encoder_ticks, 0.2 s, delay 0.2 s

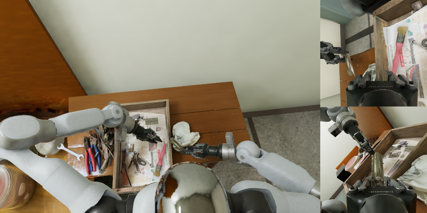R joints -93 11 17 129 80 -19 -27, 259 -70 160, 20 90 -38, 65 -41 -64, 32. L joints 127 41 -61 -114 19 -38 3, 311 46 143, -21 -65 -73, 6 73 -68, 33. Camera -1 56 1182, 44 -3 -90, -6 -100 0
990,2173,2247,3514,2957,1834,1743,32,3493,2516,1352,747,2269,1617,2080,33

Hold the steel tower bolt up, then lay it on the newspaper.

945,1969,2266,3568,2896,1959,1797,0,3472,2695,1364,786,2183,1583,2141,33
